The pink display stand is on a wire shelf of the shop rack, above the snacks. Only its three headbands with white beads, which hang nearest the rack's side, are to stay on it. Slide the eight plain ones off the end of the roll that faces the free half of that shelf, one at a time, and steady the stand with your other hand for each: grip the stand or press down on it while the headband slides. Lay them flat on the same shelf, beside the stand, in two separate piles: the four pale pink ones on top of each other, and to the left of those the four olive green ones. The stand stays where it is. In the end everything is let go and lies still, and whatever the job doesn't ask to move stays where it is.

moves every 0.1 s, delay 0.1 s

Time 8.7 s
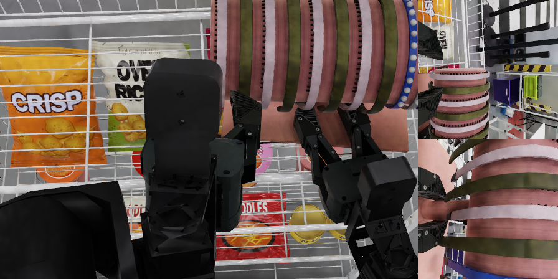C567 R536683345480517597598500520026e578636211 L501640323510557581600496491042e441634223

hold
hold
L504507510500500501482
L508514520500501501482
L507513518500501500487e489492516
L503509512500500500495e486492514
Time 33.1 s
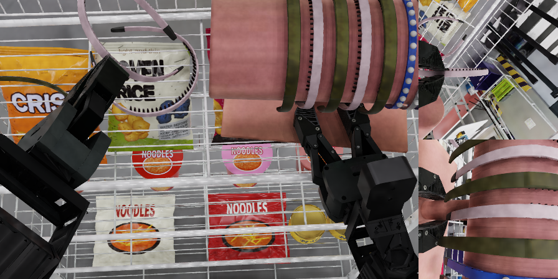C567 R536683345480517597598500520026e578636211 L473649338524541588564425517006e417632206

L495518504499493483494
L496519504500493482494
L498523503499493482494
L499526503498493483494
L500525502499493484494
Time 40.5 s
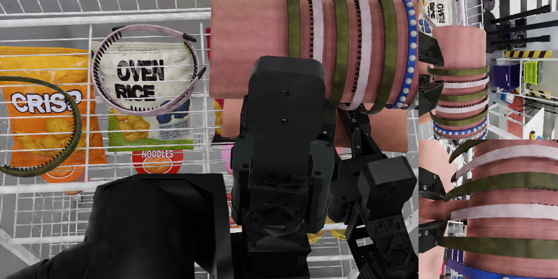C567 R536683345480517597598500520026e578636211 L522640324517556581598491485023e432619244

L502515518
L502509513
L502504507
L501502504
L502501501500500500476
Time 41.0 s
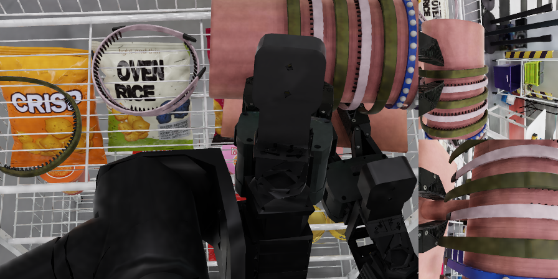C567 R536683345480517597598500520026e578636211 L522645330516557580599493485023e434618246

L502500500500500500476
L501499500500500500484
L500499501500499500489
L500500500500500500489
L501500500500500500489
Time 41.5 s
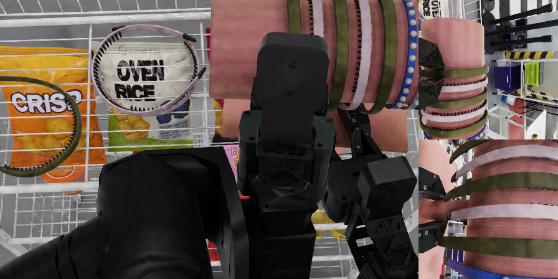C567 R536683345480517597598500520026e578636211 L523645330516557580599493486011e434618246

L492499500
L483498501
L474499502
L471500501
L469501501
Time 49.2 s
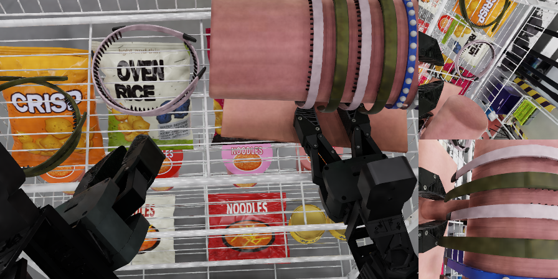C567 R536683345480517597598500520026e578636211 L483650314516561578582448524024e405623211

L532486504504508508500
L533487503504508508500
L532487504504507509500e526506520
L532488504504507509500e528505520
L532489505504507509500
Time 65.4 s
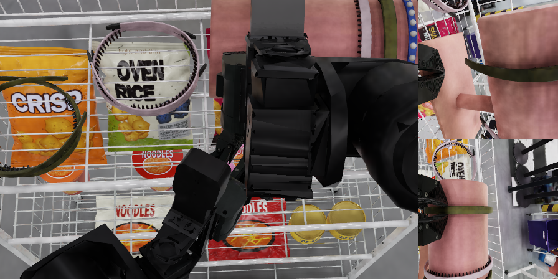C567 R509642334502577564600500496012e578610252 L518687336547532583587500451000e430626234

R478499502 L497510496
R471499504 L496510496
R463499503 L497510496
R478499503 L497509496
R486493501505494496490 L497500496
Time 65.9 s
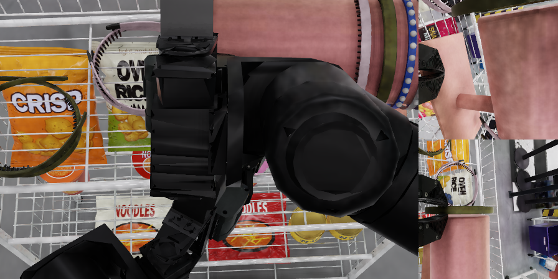C567 R495642334502577563600500497012e570605258 L518687336547531583587500451000e429625234

R485487500508489492490 L497491496
R480485496509486490490e503478513 L491490486
R479485497510485490490e503475514 L487491476
R482487497510485490490 L484497470
R481490496509486490490 L484497470
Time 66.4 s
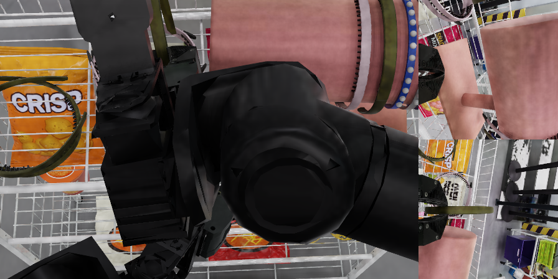C567 R487637332498568574597485517012e569599262 L513685329546534582587500451000e421624231

R480492496509486490490 L482495473
R479493495509485490490 L481497474
R480495494509485490490e498484507 L479497476
R480497494509486491490e497484507 L477496477
R481499495510486490490 L475496479
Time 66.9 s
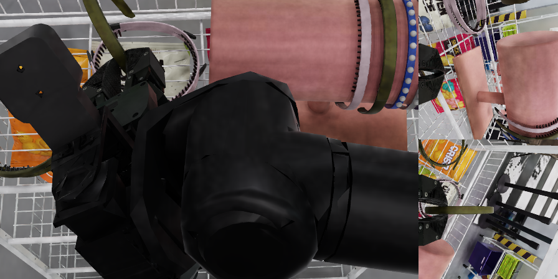C567 R477635330488556582586464537012e566593265 L503684315546534582587500451000e409621223

R481501494509485490490 L474497480e478493480
R482503494509485490490 L472498483e479492480
R483503495509486490490 L471497485
R483506494509486490490 L470496488
R483506495509486491490 L470497489
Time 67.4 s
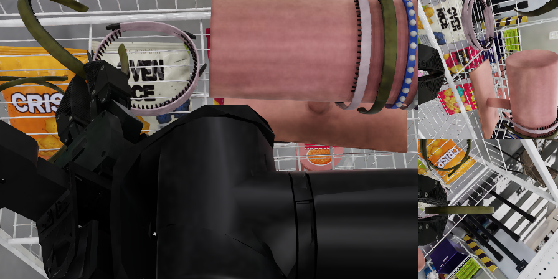C567 R467637327473543586564441549012e564588267 L487683305546534582587500451000e397615214

R485509495508486490490 L470498491
R486509495509485490490 L469498492
R487511496509485490490e499499500 L468498494
R487513496508486490490e498501500 L467498495
R488516495508486490490 L467498497
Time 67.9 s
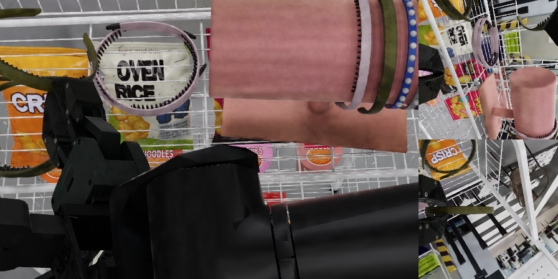C567 R460641325459536584541425552012e563586268 L473682301547534582587500450000e389609209

R489516496509486490490 L466499498
R492517499509487490490 L479499500
R492517499508486490490 L493500501e498500494
R495519500508486490490e502501499 Le500502495
R496519502509486490490e502505498
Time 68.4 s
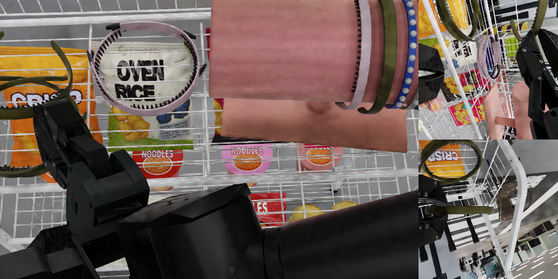C567 R454649323443531576514412546012e560584268 L463682300546534582587500451000e386604205

R498524501508487490490 L501498500
R498523501508487490490 L501498500
R499521502508487491490 L501498500
R502519504507489492490e504508497
R503516504506492493490e506512496
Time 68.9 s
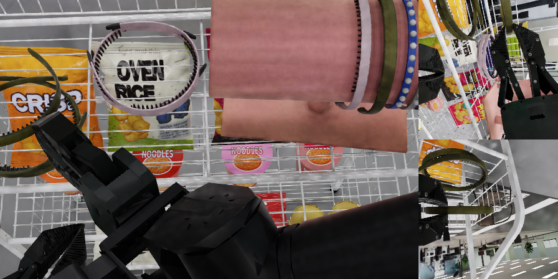C567 R452660323430530565489406532012e560585268 L463682300546534582587500451000e386605205

R503513503503494495490
R501510501503495496490
R502507503503496497490e504508497
R500507501503495498490e506510496
R503508502502496498490
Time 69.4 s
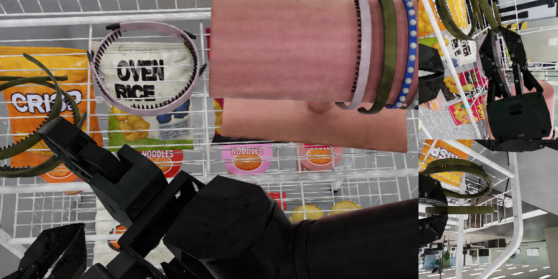C567 R452666324425530559479405522012e561589267 L463682300546534582587500451000e386605205

R502507502502496497490
R501506501502497497490
R500502501e505507497
Re506507497
R502500501
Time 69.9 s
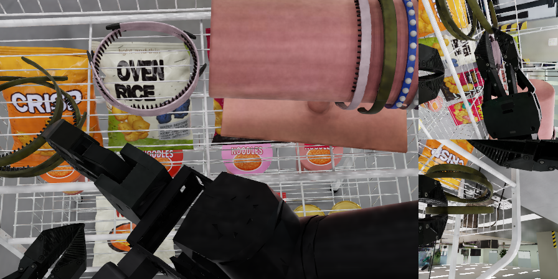C567 R453669324424532557474405518012e562591266 L463682300546534582587500451000e386605205

hold
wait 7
R499506500
R498512501500500501490
R499513501
R501511500e503515493
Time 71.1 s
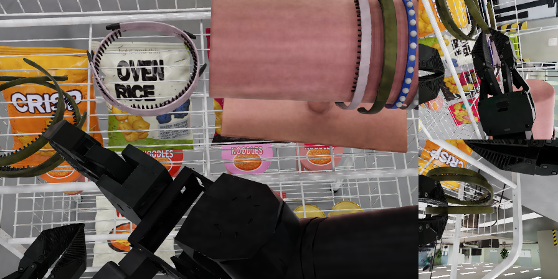C567 R452671325424531557476405519012e562593265 L463682300546534582587500451000e386605205

R501504500500500500514e506512494
R501500502499501500509
R499503502496500495507
R498510501492500490500
R498511501490500488500e497494503
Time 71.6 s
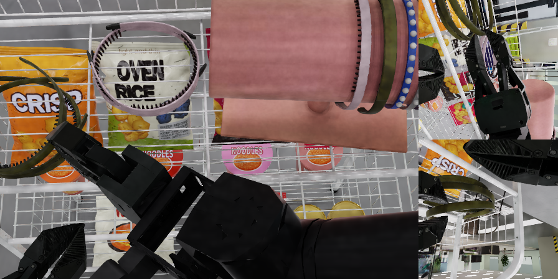C567 R453675325426538555470407523020e562596264 L463682300546534582587500451000e386604205

R499512500490500488500e496497502
R499511501490500489500
R499511501491500488500
R500504503492500488500
R501501501491500488500e491494502
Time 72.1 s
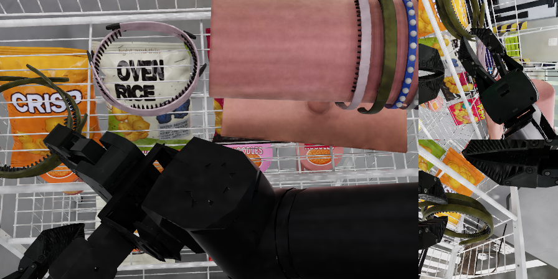C567 R452681324438564546449423539020e558592266 L463682300546534582587500451000e386604205

R505498500495500493500e502501500
R506498497
R512491492498505507505
R513479491497510514505
R518475491496512516500e543513489
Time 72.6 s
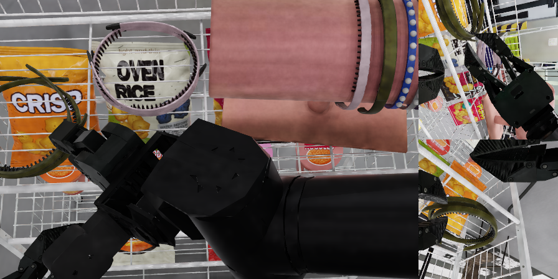C567 R457678323441568544450427547022e563591266 L463682300546534582587500451000e386604205

R519475489495511516500e543514486
R523476491494512515500
R524476492494512513500
R513486494497506508500
R514487495496506508500
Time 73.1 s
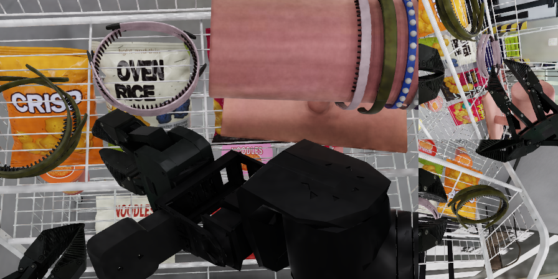C567 R469666321436557551480423561024e583595260 L463682300546534582587500451000e386605205

R522483495494510510500
R517488499497508506500
R515488496497507507500 L513500501
R524484495494510510500 L527501502
R519490498496508506500 L524499502
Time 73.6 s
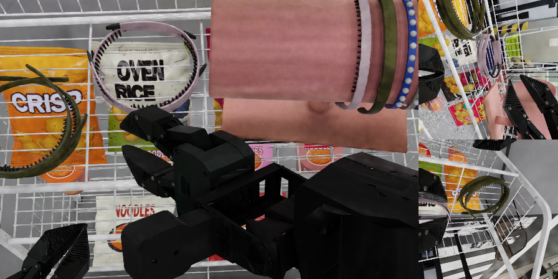C567 R478659320436553556500428569024e593596255 L466682300546534582587501451000e387606205

R516488498497508506500e514509485 L521499503
R524485496494511509500e520510479 L527501505
R519490498496508507500 L523499503
R517489498496508507500 L521499504
R526487497493512509500 L526502507
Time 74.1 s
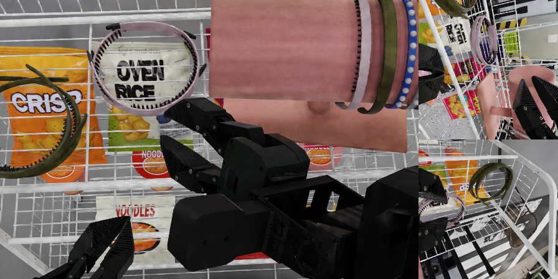C567 R489652319439550561520435573024e603599247 L477682302546534582587500451000e391611208

R519490500497508505500 L522499505
R518490499497508506500 L519501506
R527488498493513509500 L525502510
R520491500496509505500 L521499507e513512502
R517490500497509506500 L517500509e514512502
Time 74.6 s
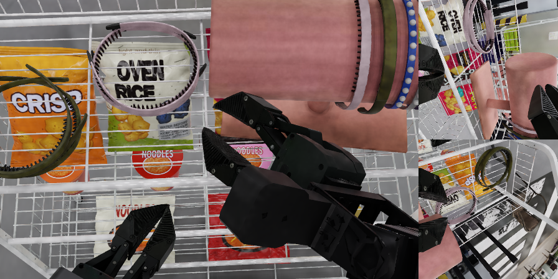C567 R501646319445549567542446573024e610599240 L489682306546534582587500451000e398617213

R526490499493514508500 L524503512499499500500
R532488501493516509500 L531501516
R530487501494516509500e507508482 L527500520
R529491500493517509500e504510483 L525501522
R528491500493517509500 L524501524
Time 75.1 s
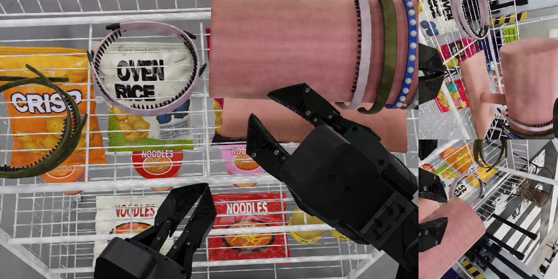C567 R516640320458551575570465563024e614601233 L503683314546534582587500451000e409623218

R528493501493516509500 L522502525
R527494502494516508500 L521502526
R525496503494517508500 L520502528
R524497503494517508500 L518502529
R514499502496510505500 L509501518
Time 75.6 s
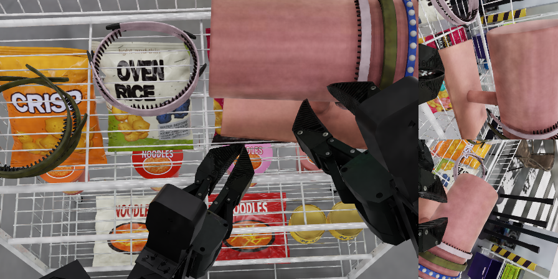C567 R528637321472555579588482544024e616603228 L512684326546534582587500451000e419627225

R511500502497509504500e495509497 L507501516e515504504
R513501502496511505500e494510497 L509503518e518504505
R512502501496510505500 L511501517500499500500
R508501501498506503500 L505502510
R508502501497508503500 L502504505
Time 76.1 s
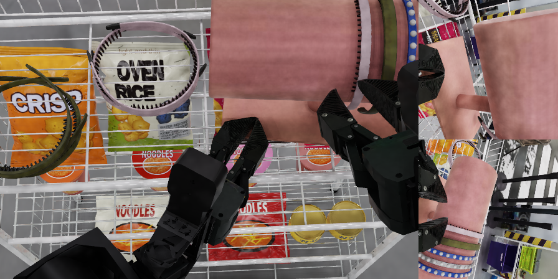C567 R534636322481558579595492529024e614607227 L516684335545534582588500452000e427628229

R511503502496511504500 L500508502
R510503502496510505500 L501508500
R507503501497507503500 L502506499
R507502501498506503500 L502506499
R507503501497508504500 L502506499
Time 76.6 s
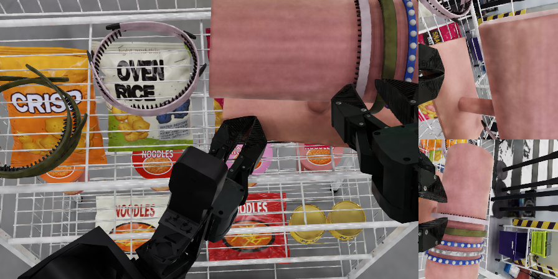C567 R538637323489561578599499515024e612609227 L516687336545534583588500452000e430628229

R508504501497509504500 L502508499
R506504501497508504500 L501511498
R505504500497506502500 L500511497
R502502500 L499510496
L499510496
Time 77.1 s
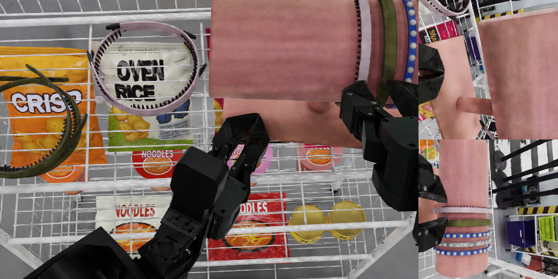C567 R541637323495564577600505502024e610611227 L517687337545532583588500452000e431629230

L499510496
R501502500 L499510496
R501502500 L499510496
L499510496
L499510496
L499510496
R498510510 L499510496
R497519520 L499510496
R498518517 L499510496
R500511511 L499510496
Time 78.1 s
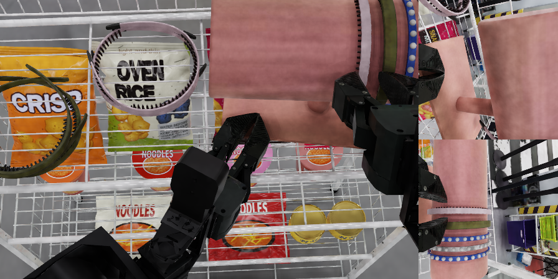C567 R540643329495564576600505502024e608613228 L517687337545532583588500452000e432629230

R500506507 L499510495
R500503504 L499510495
R499502501501499500475 L499510496
R499501500501499500475 L499510496
R500501499500499499484 L499510495
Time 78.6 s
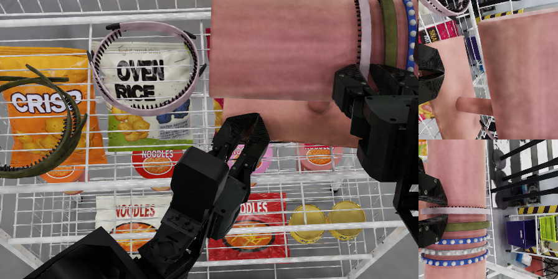C567 R540644331495564577600505502012e606613229 L517687337545532583588500452000e432629230

R499500499500500499492 L499510495
R499500499500500500493 L499510496
R499501499500499500493 L499510496
R492500500 L499510495
R484499500 L499510495
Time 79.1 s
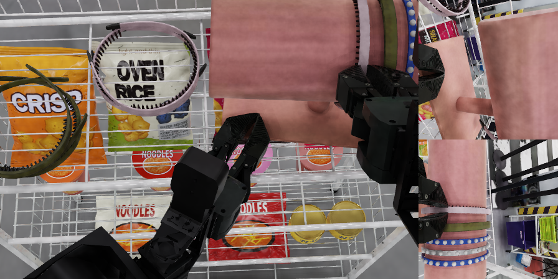C567 R539644331495564577600505502008e605614230 L517687337545532583588500452000e432629230

R472499501 L499510496
R467500503 L499510496
R468500503 L499510495
R469500503 L499510495
R466500503 L499510496
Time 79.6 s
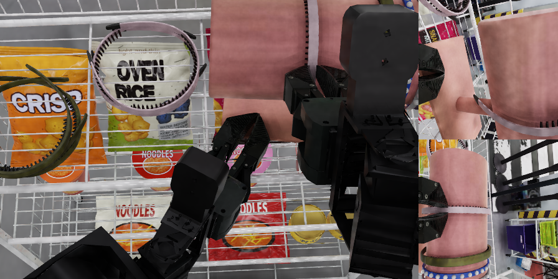C567 R525644331495564577600505503008e595618235 L517687337545532583588500452000e432629230

R468500503 L499510496
R468500503 L499510495
R467501504e467508509 L499510495
R468500503e469506508 L499510496
R469501503 L499510496
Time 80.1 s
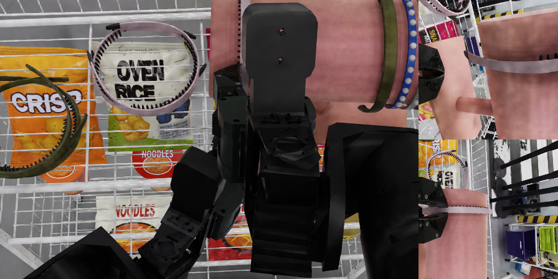C567 R506644332495564577600505503008e579621241 L517687337545532583588500452000e431629230

R467501503 L499510495
R468500502 L499510495
R477493502502496494493 L499501496e493496504
R482486502504492488493 L499491496e487494505
R483483503505490486493 L493491485
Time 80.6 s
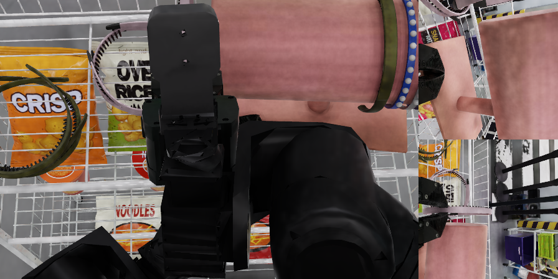C567 R493643332495563578600499507008e568620245 L516687336545533583588500452000e429628229

R483485503505489485493e496478522 L489492474
R486489503505489485493e498477521 L485499467
R488490505506489485493 L485498468
R488494505506489485493 L484497472
R488495504506490486493 L482498472
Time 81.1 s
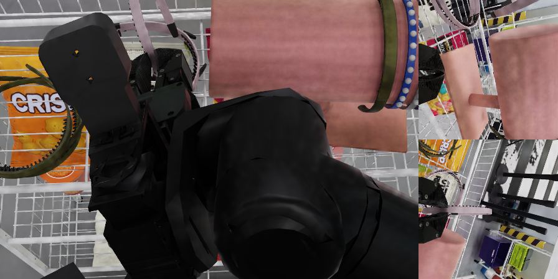C567 R485637332494556583592472525007e565611254 L509684324545534583588501452000e417626223

R490498504505490486493 L480498473
R491500505505489485493 L478498475
R493502506505489485493 L476498477
R494504505505489485493 L475498479e478492479
R496506506505490485493 L473499481e479491480
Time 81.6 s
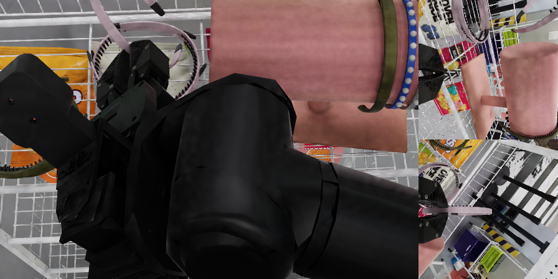C567 R480638334491549586575446538007e562603260 L497683311545534583588501452000e404622214

R496508506505490486493 L472498483
R497510506506489486493 L470498487
R499512505506489485493 L470499488
R501515505505490485493 L468499491
R502516506505490485493 L468500492
